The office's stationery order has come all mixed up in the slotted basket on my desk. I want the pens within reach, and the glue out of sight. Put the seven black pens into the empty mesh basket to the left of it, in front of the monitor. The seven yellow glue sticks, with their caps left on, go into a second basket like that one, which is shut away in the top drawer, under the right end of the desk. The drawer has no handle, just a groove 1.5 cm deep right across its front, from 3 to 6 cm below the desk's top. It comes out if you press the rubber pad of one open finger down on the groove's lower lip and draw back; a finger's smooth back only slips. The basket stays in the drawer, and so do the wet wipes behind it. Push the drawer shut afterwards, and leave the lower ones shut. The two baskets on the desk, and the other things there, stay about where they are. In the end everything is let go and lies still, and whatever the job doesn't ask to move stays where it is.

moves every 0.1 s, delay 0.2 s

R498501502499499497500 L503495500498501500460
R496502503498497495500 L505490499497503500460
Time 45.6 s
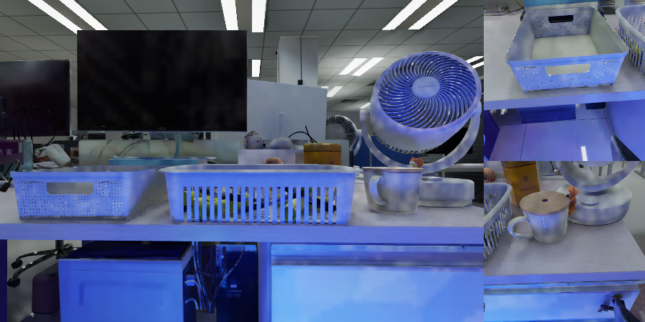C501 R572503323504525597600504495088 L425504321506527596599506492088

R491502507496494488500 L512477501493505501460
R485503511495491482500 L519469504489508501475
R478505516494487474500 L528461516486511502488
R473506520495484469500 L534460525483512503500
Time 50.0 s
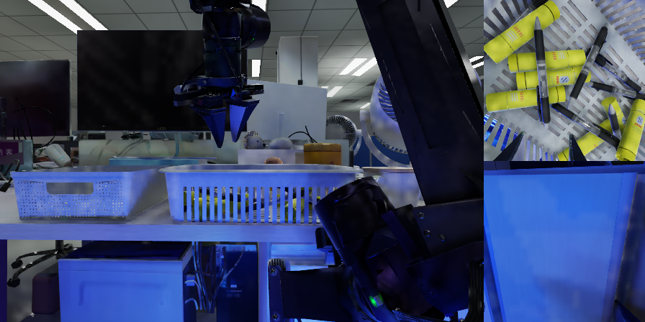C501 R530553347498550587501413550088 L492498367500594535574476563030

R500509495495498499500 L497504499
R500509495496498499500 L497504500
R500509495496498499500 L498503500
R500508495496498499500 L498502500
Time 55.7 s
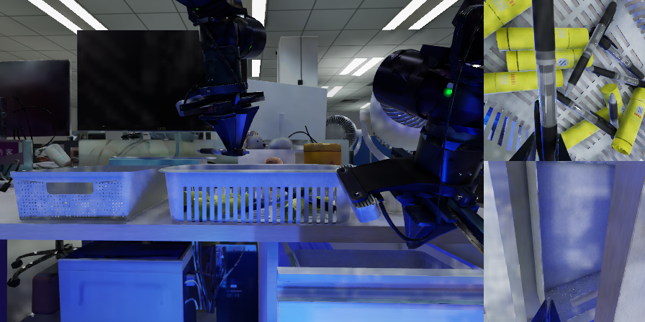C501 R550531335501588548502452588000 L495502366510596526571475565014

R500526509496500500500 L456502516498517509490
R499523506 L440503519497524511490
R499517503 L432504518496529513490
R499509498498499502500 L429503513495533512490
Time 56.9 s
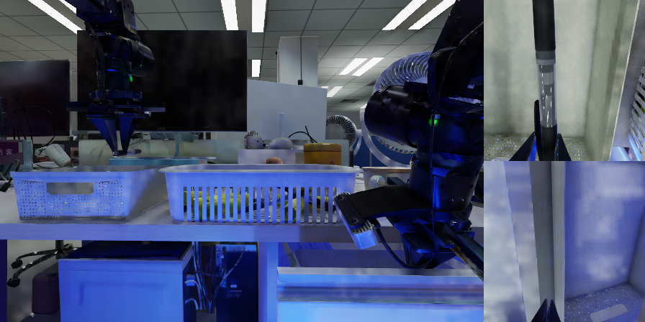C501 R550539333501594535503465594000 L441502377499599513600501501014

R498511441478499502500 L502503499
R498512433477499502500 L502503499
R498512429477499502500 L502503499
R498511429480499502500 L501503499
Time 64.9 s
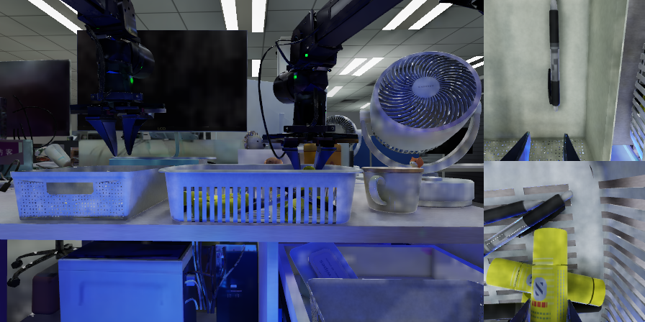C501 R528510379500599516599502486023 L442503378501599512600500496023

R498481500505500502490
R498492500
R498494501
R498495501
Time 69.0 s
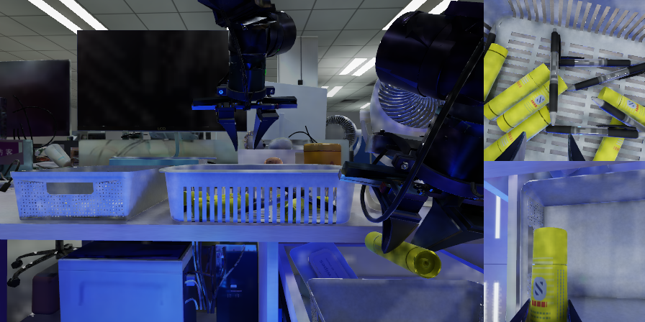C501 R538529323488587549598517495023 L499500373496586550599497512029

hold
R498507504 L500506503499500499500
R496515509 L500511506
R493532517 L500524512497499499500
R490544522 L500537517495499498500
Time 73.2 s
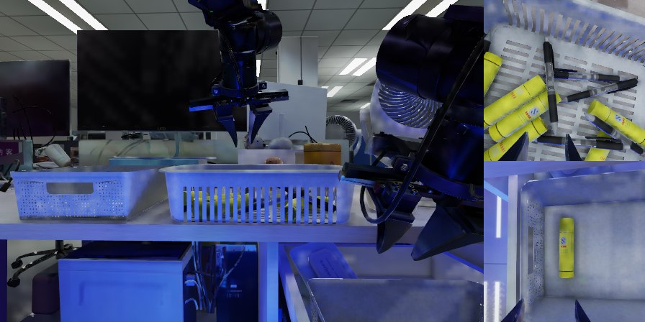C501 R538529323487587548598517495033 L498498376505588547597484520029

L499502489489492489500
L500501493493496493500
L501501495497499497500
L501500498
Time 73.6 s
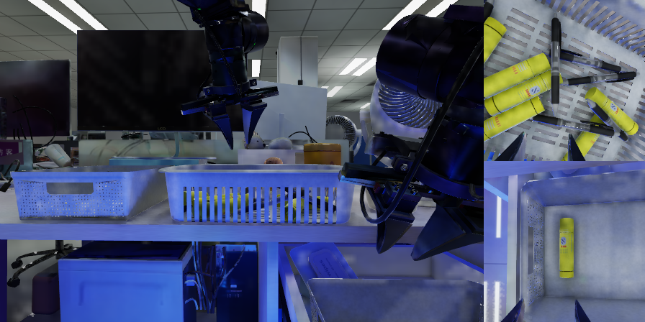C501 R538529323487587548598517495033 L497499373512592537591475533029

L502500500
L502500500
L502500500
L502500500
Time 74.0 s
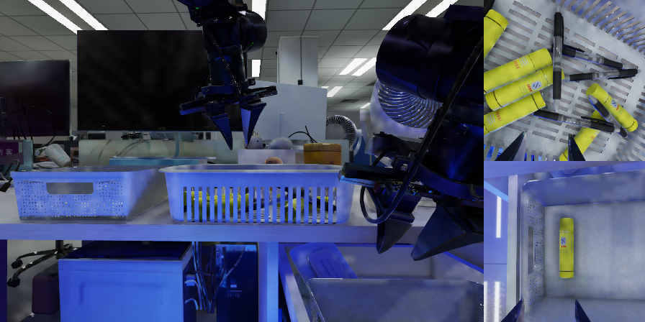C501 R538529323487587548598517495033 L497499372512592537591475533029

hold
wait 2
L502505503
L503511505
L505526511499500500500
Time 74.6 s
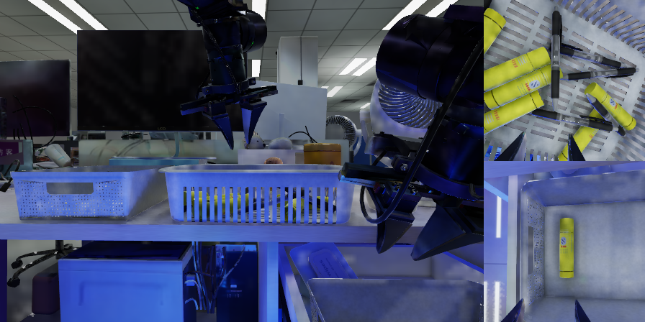C501 R538529323487587548598517495033 L497499373513592537591474533029

L506540516
L505543516498500502500
L504538514
L503527511
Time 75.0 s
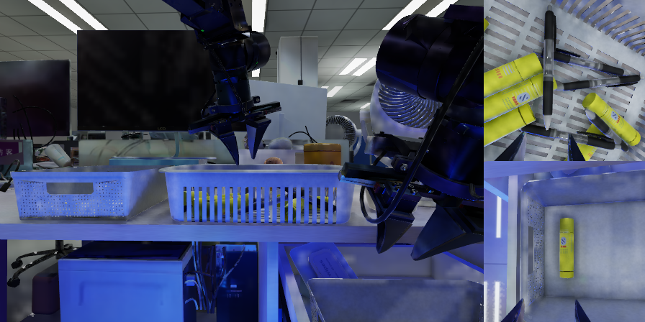C501 R538529323487587548598517495033 L499508377513592536591474533029

L503518509
L501511506
L500508504
L499505502
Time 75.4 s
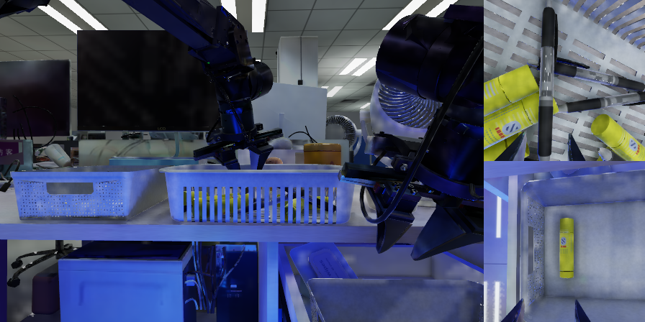C501 R538529323487587548598517495033 L501517380513592536591475533029

L499504501
L498504501
L498504500
L498504501499500501470
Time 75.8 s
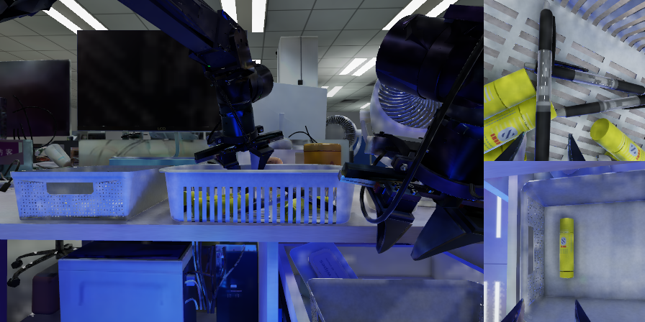C501 R538529323487587548598517495033 L501518381513592536591474533029

L499504500499500501470
L499503499499500501485
L499502499499500501492
L498497498499500500492
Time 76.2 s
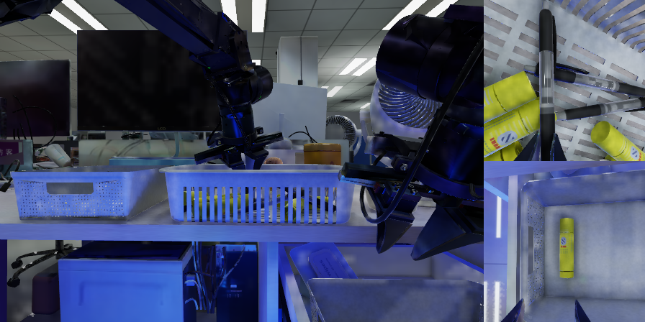C501 R538529323487587548598517495033 L501518381513592536591474533009

L498492497499500500492
L498479495501500499492
L498466494502500498492
L499452495506500496492
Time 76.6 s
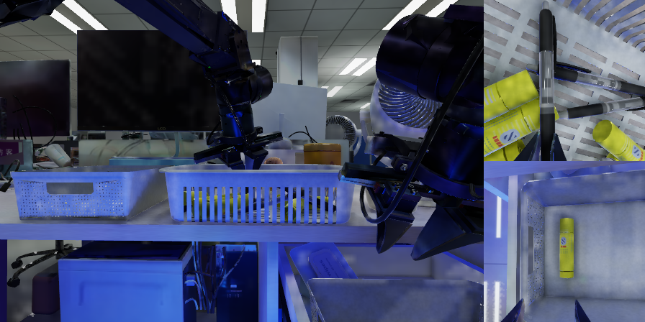C501 R538529323487587548598517495033 L500518380512593535591476533009

L499445493507500494492
L499457494506500495492
L499471495504500497492
L500488497
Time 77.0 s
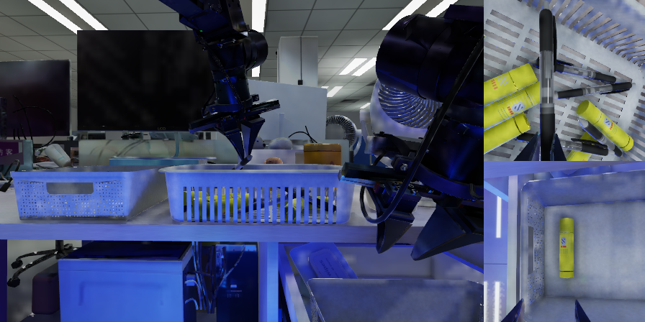C501 R538529323487587548598517495033 L499502378516590541590470531009

L501494498
L501495499
L501495500
L501494500
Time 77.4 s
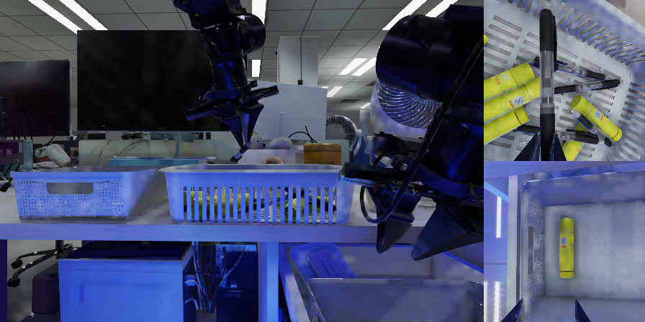C501 R538529323487587548598517495033 L499498378517589542590468531009

L501494500
L501495500
L501496500
L500498501
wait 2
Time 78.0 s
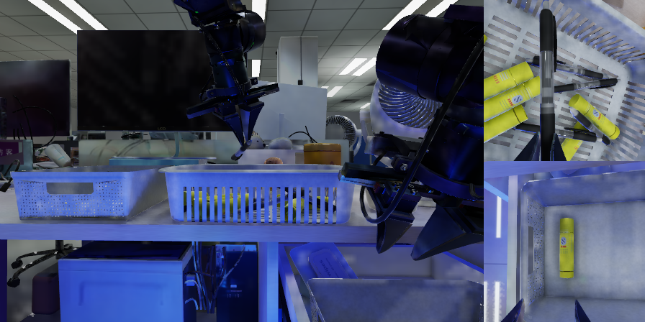C501 R538529323487587548598517495033 L499497377518589542590468531009

R497495504 L494499503
R494491507500501501500 L489498505501501501492
R488481514499502502500 L475499508502504504492
R483474519498502502500 L462501511503506507492
R477461525498502504500 L447501513503509510492
R474455526497502505500 L438501513504511511492
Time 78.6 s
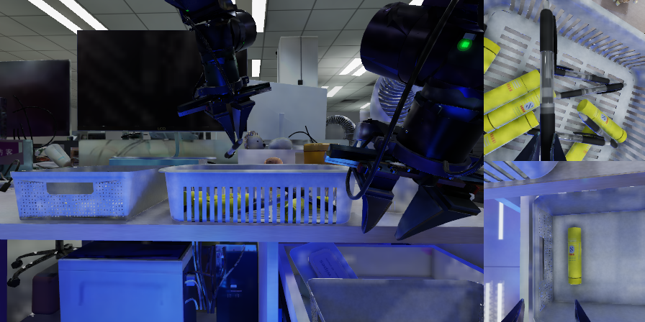C501 R534523328486586549598519494033 L493497379516589543591470528009

R470455528496503506500 L433502508504512512492
R468460529495503506500 L433503504503513512492
R463469533495504507500 L436504499503514513492
R459476537495504508500 L439506495502514513492
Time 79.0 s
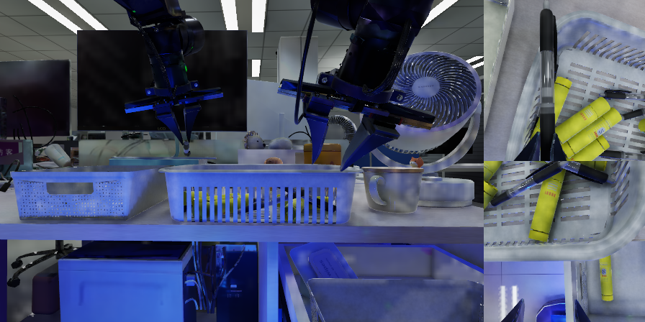C501 R521502343481585549596526490033 L464497382507589545597484516009

R455486541494504509500 L449507492501512511492
R453493542494504509500 L458506492501511509492
R452504541494504509500 L474505493501509505492
R452511538494505510500 L484504496501506503492
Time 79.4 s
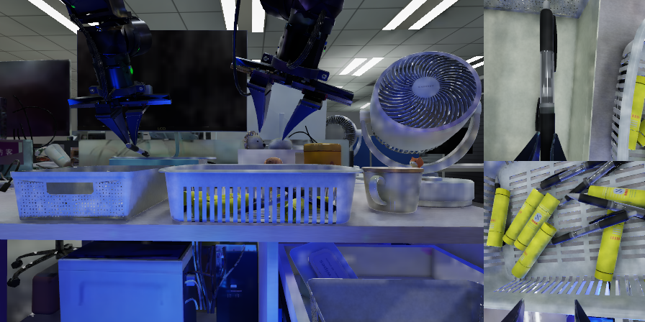C501 R506495358476585546593534485033 L444498380501589546600497504009

R459516531494505509500 L495503499500504501492
R466517525495504508500 L500503500
R477512515496502506500 L502503500
R485508509497501504500 L501503500
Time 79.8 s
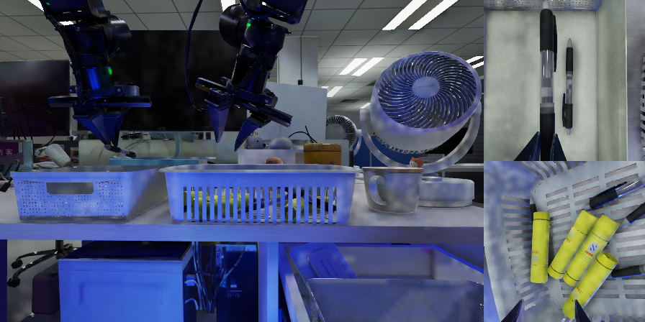C501 R487500374469585542587544476033 L438499378500589546600501498009

R492503503 L501503500
R496501500 L501503500
R498501498 L501503500
R498500499 L501502500
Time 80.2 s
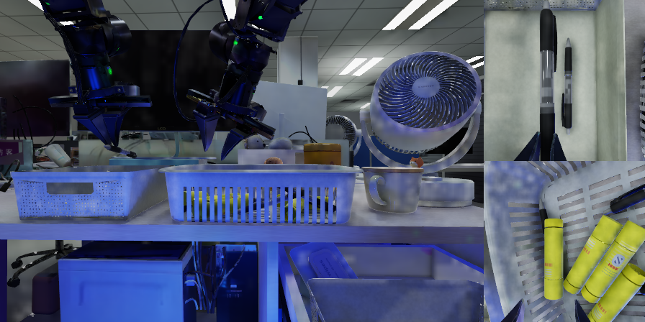C501 R484503377467585541585545474033 L438499378501589546600500497009

R498500499
R498501499
R498501499
hold
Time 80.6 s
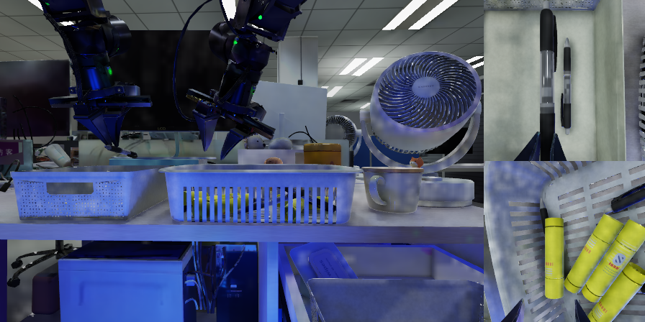C501 R484503377467585541585546474033 L438499378501589546600500497009

hold
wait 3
R498505503 L500508501
R495510506 L500516502
R489524513 L501532502
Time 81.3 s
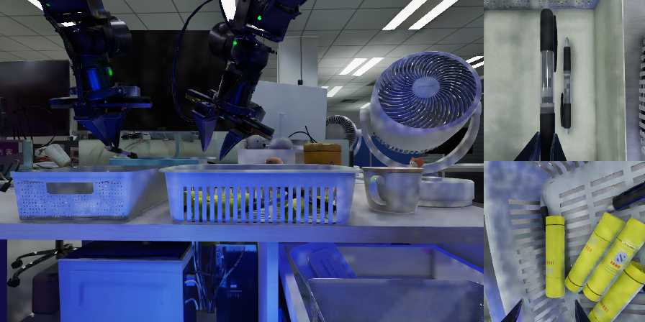C501 R484503376467585540585546474033 L439499378501589546600500497009

R484533519 L501544502
R483537519 L501542502501499500492
R485534517 L501534502
R488523514 L501520504
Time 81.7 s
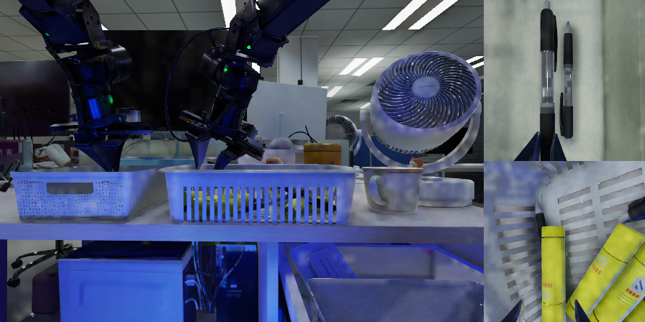C501 R479514381467586539585545473033 L438513377501590544600500497009

R491515511 L500512503
R495507507 L500504502
R497504504
R499502502 L499500501500499500514
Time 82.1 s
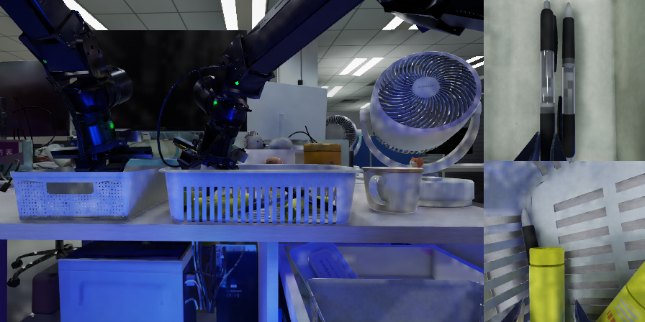C501 R475523385466586540585546474033 L439521378501589546600500497009

L499500501500499500511
L499499500500499500507
L499497500
R501501501501500500467 L499485501
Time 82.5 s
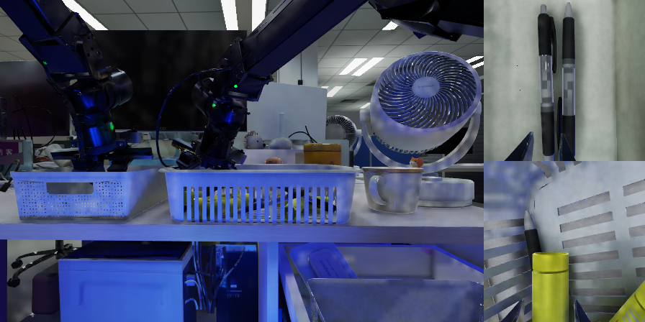C501 R475524386466585540585546474033 L439521378501589546600500497019

R501501501501500500467 L500473501
R500500501501500500477 L499457500
R501500500500500499477 L499446498
R501495499500500499477 L499456495
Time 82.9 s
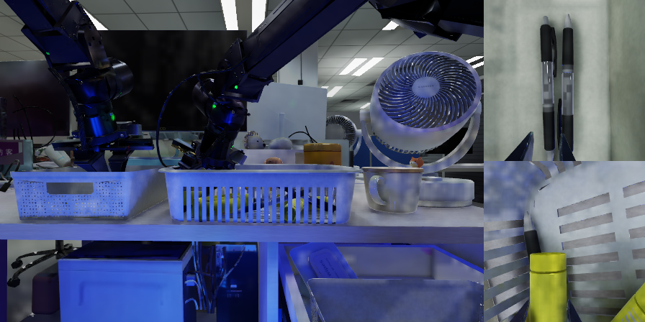C501 R475524386466585541585546474023 L439513379501589546600500497019

R502491498 L498471493
R504477496501500500490 L499489493
R505464495 L499495496
R506450494503500502490 L499496498
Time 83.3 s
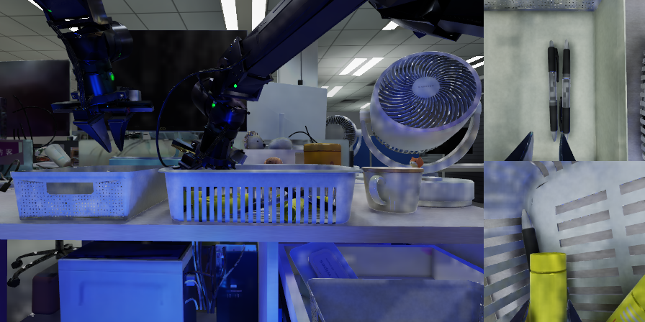C501 R475523385467586539585545473023 L439500378501589546600500498019

R507445493504500503490 L500496499
R506457493503500502490 L500497499
R505471494 L500497499
R503487496 L499497499
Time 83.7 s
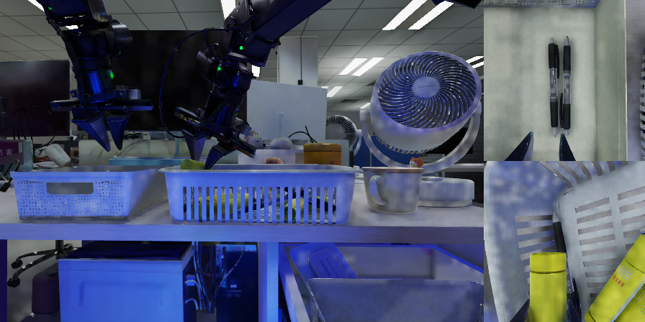C501 R477507384465584543584548475023 L439500378501589545600500498019

R501492498 L499498500
R500492500
R500493500
R500493500
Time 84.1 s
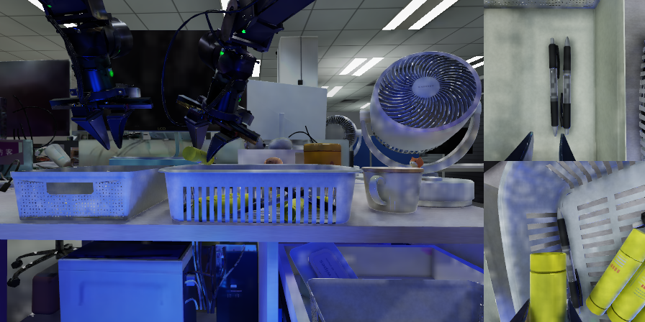C501 R478504382466584542584547474023 L439499378501589546600500498019

R499493501
R499494501
R500495500
R500497500
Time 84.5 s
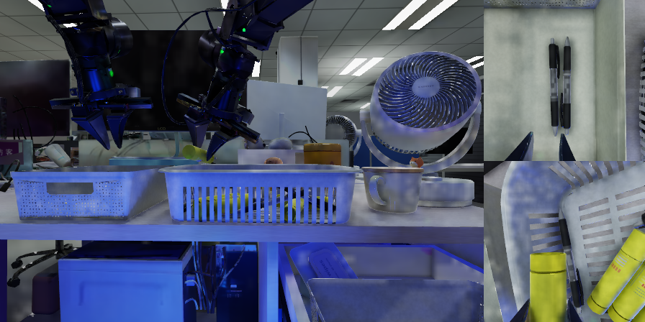C501 R478503382466584542584548475023 L439499378501589546600500498019

hold
hold
hold
R504498497501500499490 L500500500500500500505
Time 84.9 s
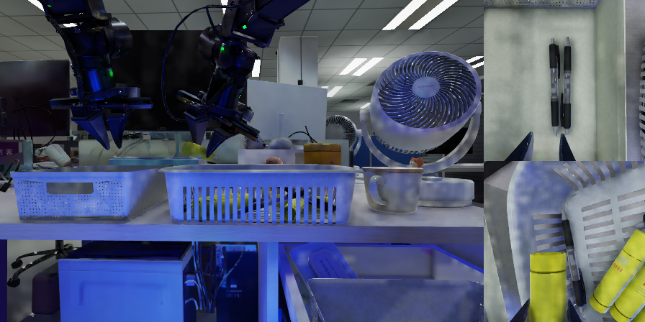C501 R478502382465583543584548475023 L439499378501589546600500498019

R509495494501499498490 L501500500500500500505
R521488487503498494490 L506500501500503500500
R531482482505498492490 L511500503500506500500
R544481472506497489490 L525502506500514500500
R550482466507496487490 L537505508499520499500
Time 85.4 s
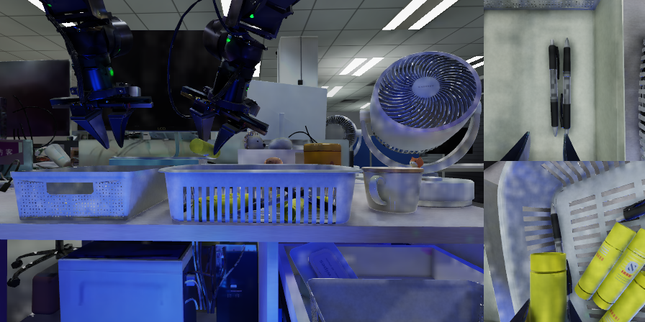C501 R485499376470585543588542478023 L440498379502588547600501496023

R553488460506496486490 L553506508498529499500
R553493459506496487490 L563506508499535499500
R553501456505496487490 L569507504501539498500
R553505455504496487490 L570507500501540498500
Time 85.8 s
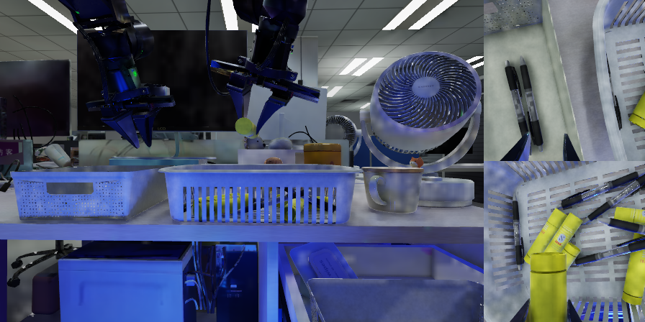C501 R503493362480586548594531485023 L454499383514588545595500470023

R553513454504496487490 L569507495503539497500
R553518454503496487490 L567507491504538497500
R546531461503497488490 L557506489503533496500
R540541467503497490490 L547505489503528496500
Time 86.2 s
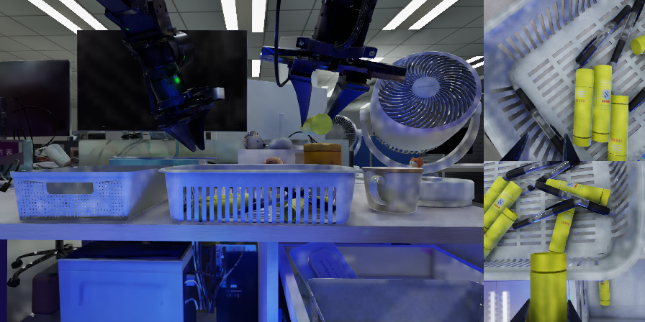C501 R524494343490585551598516492023 L480500384537586535570499429023

R530553476502498492490 L531505491502519497500
R523558482502499493490 L520504493501512498500
R517554488502499496490 L511503495500507499500
R514546490502499497490 L506502496499504499500
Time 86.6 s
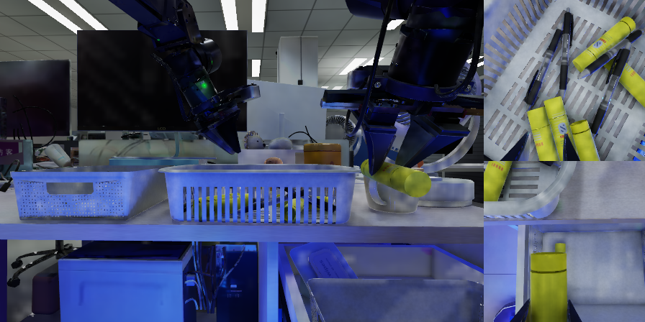C501 R540515328500585552600503496023 L496502381550583525544500410023

R508530495 L503503497
R506519496 L503503498
R504509499 L503503498
R503505500 L503504498
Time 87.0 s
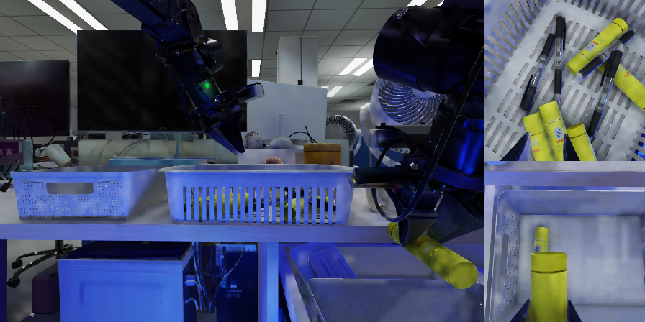C501 R543527324501585553600501498023 L497501381550583524542501409023

R502503501 L502503498
R503503500 L501502499
R503504500
R503504499
